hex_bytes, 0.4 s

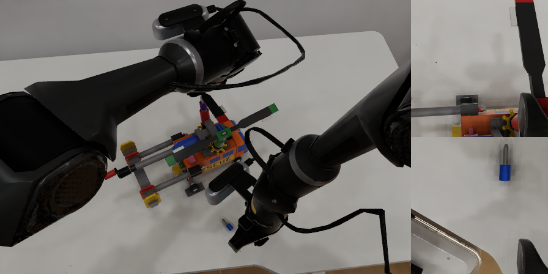R 96 660 197, -1 100 0, 76 0 65, 22. L -16 509 417, -19 88 44, 91 -1 41, 14. Camera 718, 0 86 51, 100 0 0

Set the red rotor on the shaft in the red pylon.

80080080080480F807C837A380A87380080D7F3FFF
